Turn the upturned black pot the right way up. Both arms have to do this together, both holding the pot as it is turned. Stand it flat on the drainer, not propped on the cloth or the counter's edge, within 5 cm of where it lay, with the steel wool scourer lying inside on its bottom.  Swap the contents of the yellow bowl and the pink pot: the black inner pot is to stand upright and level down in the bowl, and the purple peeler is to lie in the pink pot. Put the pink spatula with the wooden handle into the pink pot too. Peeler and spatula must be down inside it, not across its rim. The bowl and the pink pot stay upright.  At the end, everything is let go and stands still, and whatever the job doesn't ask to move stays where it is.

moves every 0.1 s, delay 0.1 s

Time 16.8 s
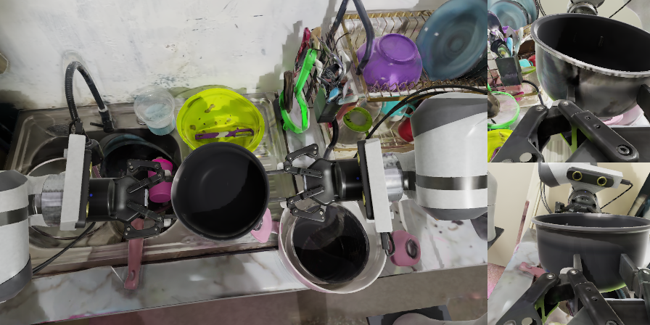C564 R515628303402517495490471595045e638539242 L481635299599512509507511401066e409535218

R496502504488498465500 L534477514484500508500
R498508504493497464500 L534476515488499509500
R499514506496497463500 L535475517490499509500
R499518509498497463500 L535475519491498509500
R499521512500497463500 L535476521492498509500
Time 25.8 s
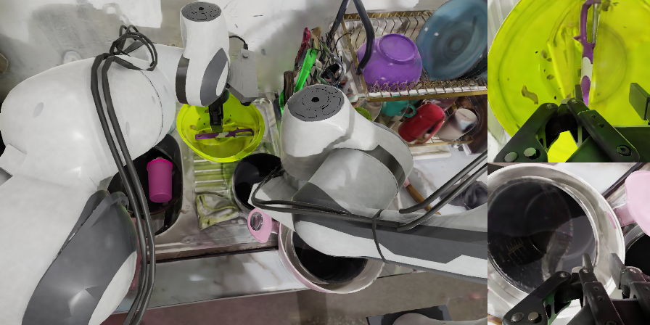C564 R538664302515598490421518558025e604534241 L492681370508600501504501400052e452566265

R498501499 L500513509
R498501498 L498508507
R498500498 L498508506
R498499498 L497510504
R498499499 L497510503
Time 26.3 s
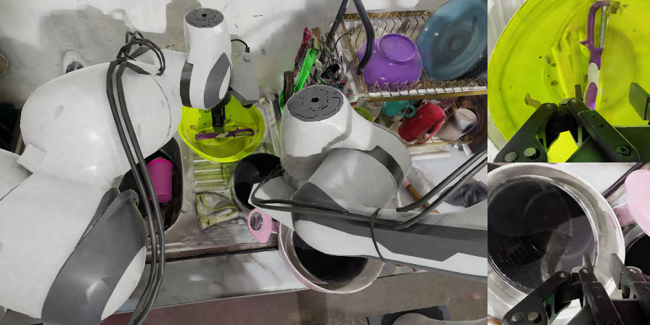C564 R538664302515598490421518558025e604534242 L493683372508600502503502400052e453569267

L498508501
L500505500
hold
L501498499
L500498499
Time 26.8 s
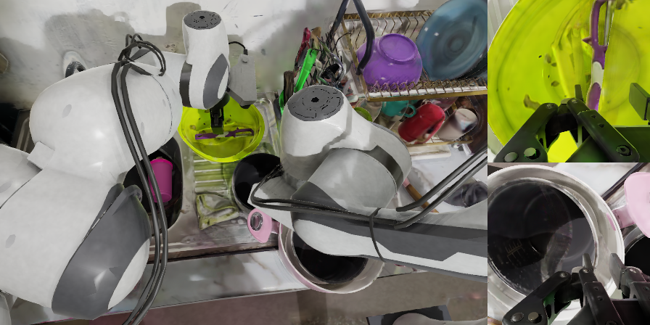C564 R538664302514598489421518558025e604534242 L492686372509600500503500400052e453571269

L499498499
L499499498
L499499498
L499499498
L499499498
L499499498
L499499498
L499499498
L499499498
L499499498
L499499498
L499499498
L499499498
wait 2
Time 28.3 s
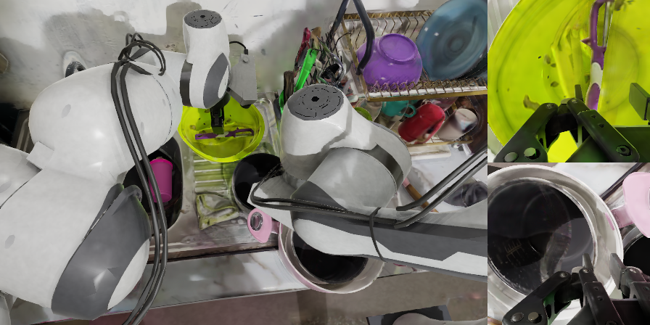C564 R538664302514598490421518558025e604534242 L492686372509600500503500400052e453571269

hold
hold
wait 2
R502510499 L502512501500501500500
R504520498 L505524500500502500500
R506530497 L507536501501503500500
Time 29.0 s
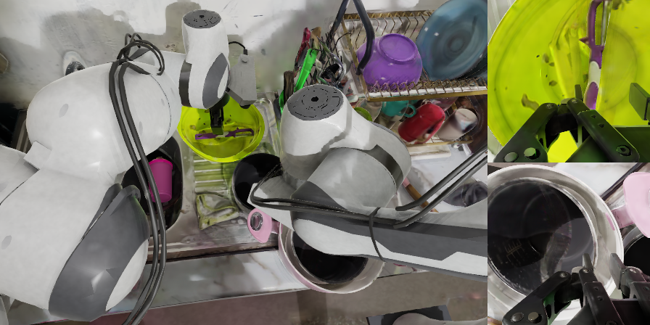C564 R538665302515598489421518558025e603535242 L492686371509600499503499400052e453571269

R506537497 L509546503501504500500
R507539496 L509548505501504500500
R506537497 L508546507502503499500
R504526498501501501475 L507532510502502499460
R503515499501501501475 L507519512502501499460
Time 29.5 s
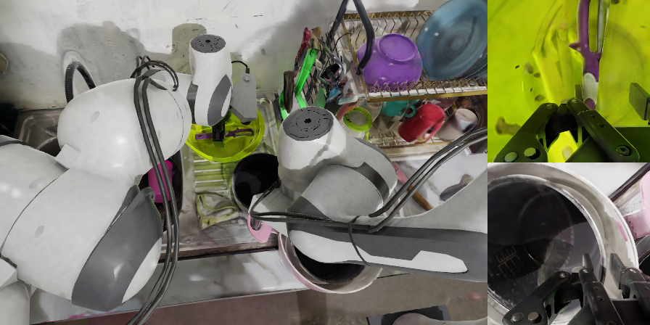C564 R540676300516598488421520558024e598536246 L493699369507600498500498400051e455576271

R502506500501501502477 L506509512502501498460
R501502501501501502488 L506504512502501498460
L505504511501501498470
L505505510501501498479
L504506509501501499481
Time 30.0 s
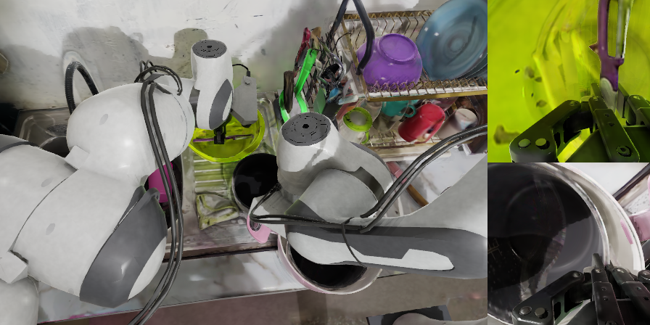C564 R540679300516598488421520558005e596536247 L494701370507600499500499400019e456578272

L502505507501500499481
R502491499 L500491504500500499481
R501482499 L498478501
R501472498 L496455498
R501463498 L495434494
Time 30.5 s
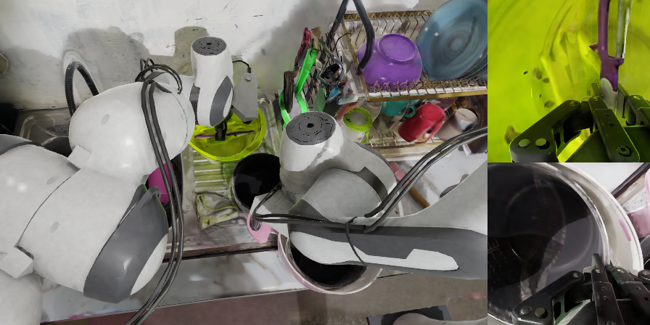C564 R540678301514598489422518559005e598536246 L495700373509600501499501400019e455578272

R502457497 L487420484498503501490
R502453497 L477415475498506502490
R502452498 L462431458499516505490
R502452499 L451449443499524506490
R502453499 L444465430499529507490
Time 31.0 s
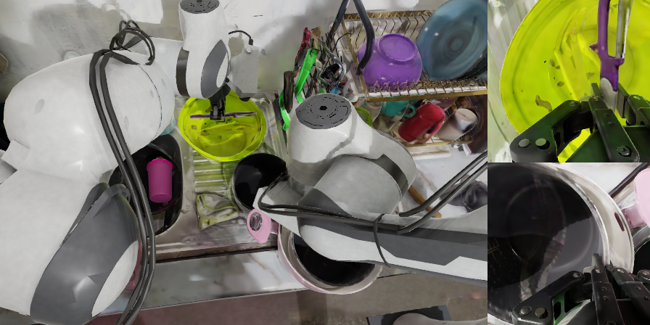C564 R540666300513599489421517559005e605534241 L492676372510599501490502400019e450566266

R502453500 L440473424499532507490
R501454500 L439474420501533507490
R501454501 L439473417502533506490
R498456504500498498496 L441472412502533505490
R495457507500498498496 L442471409502533504490
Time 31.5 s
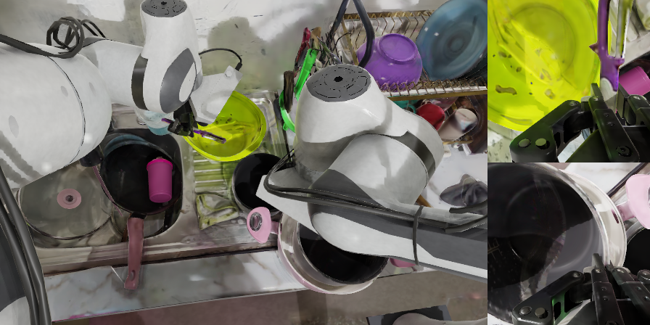C564 R540652300512599489421516559005e612534235 L473668353503600499452500412019e440549251

R487464514500490497496 L445471406502532503490
R481471520499482497496 L447471405502530502490
R470481530499474496496 L449472404502528501490
R462489540500469495496 L451474404502527500490
R455496547501465494496 L454475406502525500490
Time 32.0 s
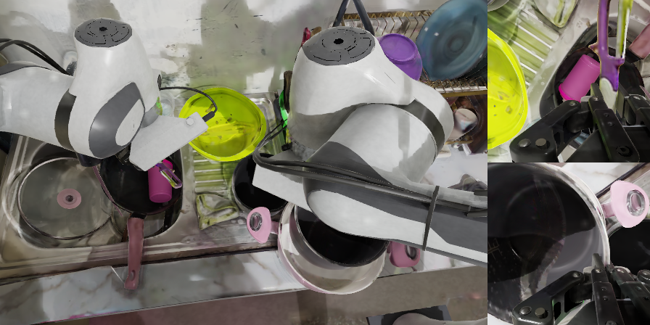C564 R532642307511599492410513541005e609534237 L454658324500600499421499439019e422537225

R450499551501464493496 L457477407501524500490
R447500553501463494496 L464480417501520500490
R446500555501463494496 L469483427501517500490
R446501555502462495496 L479490448501512500490
R446501555502462495496 L486495465501507500490
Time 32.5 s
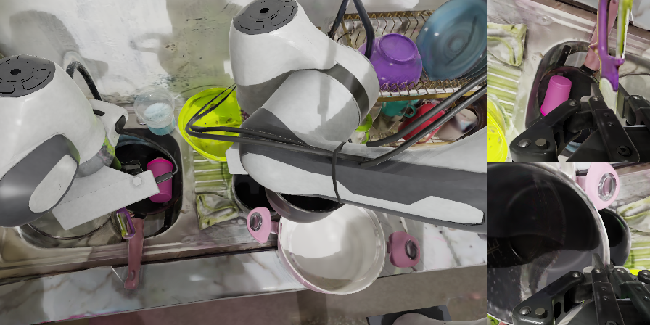C564 R516642323514599499401514496005e593537249 L442651301500600499409500459019e408535201

R446504554503462495496 L491499477501504501490
R447506553503463496496 L492502484
R446511555503463496496 L493502486
R446516556503463496496 L493502488
R446521557503464496496 L494501489
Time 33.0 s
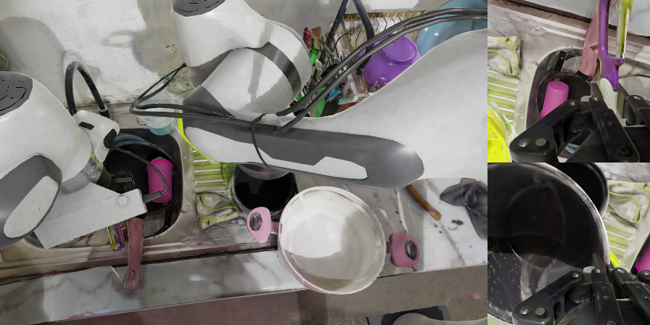C564 R500645337513599506411514456005e579544259 L441650298500600500408500462019e405537194

R446526557503465496496 L497499492
R453526550503470497496 L499499495
R459524543503474497496 L501499498
R472515531503483497496 L502500499
R483505521503490497496 L503500501
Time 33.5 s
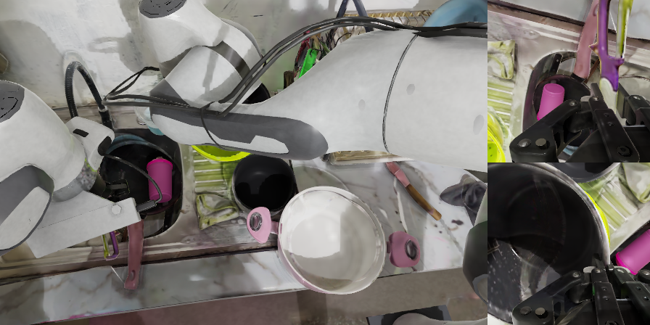C564 R484655352510599510435514426005e567556271 L439650295500600501407500463019e403538191

R490498514503495497496 L503501501
R494494509503497497496 L502501501
R497494507503498497496
R498495506503499497496
R500497504502500497496
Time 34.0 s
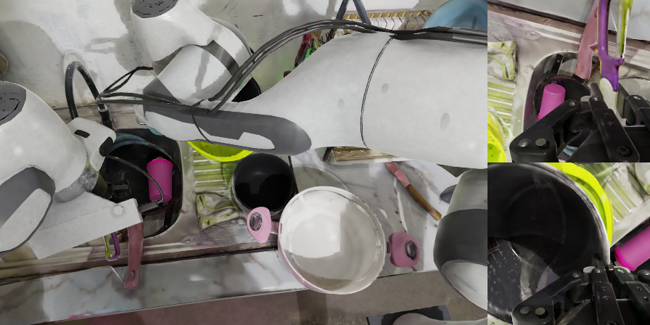C564 R481656356509599513440515422005e565560273 L440650295500600501407500462019e403538191

R500499503
hold
hold
L500500502
L500499502
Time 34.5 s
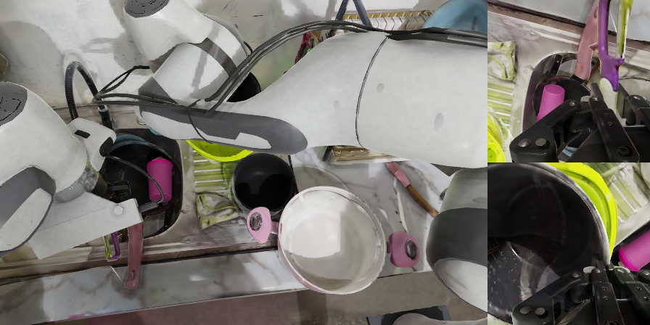C564 R481656357511598514441518422005e564561274 L440651295500600500407500462019e403538191

L500499502
L500499502
hold
hold
hold
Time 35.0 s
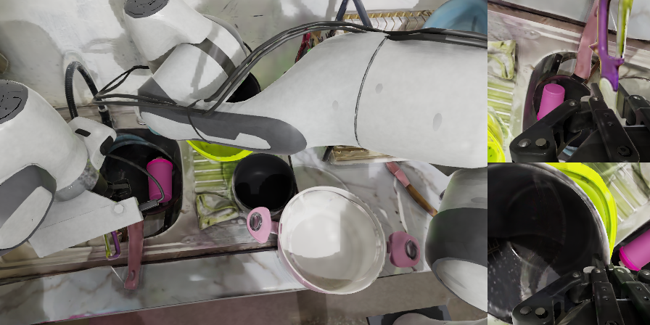C564 R481656357511598514440518422005e563561274 L440651295500600500408500462019e403538192

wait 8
R499511500498499501496
R498523502497499502496
R495543504494499503496
R492561506492499505496
R490567506493499506496
R490564506495499505496
R490549504497499504496
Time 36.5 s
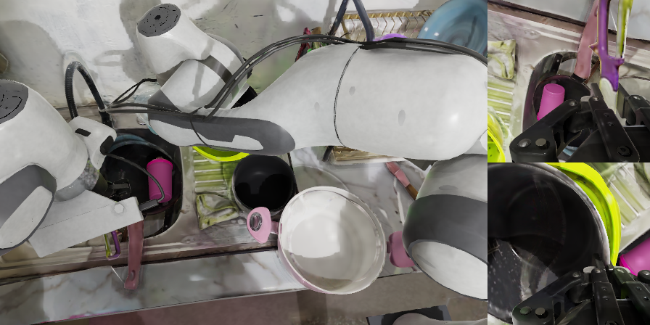C564 R482670358511599509439514422005e562566278 L440651295499600500408500462018e403538192

R490534501498498504496
R490522501498498504496
R491516501498499504496
R492511502498499504522
R492509502498499504522
